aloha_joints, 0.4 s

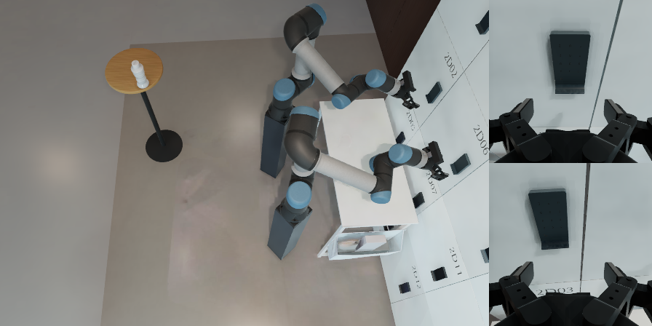R joints -105 -93 110 -154 -50 -28, -575 -54 431, -85 5 -52, 8 100 -4, 85. L joints -327 -99 118 -168 -74 -9, -595 304 430, -87 0 -50, 1 100 0, 85. Camera 301 950 1838, -3 -45 -89, -100 7 0
[-5.705, -1.720, 2.061, -2.937, -1.291, -0.164, 1.00, -1.840, -1.625, 1.924, -2.692, -0.873, -0.490, 1.00]

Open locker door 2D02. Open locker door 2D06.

[-5.705, -1.720, 2.061, -2.937, -1.291, -0.164, 1.00, -1.788, -1.586, 1.912, -2.753, -0.859, -0.514, 1.00]
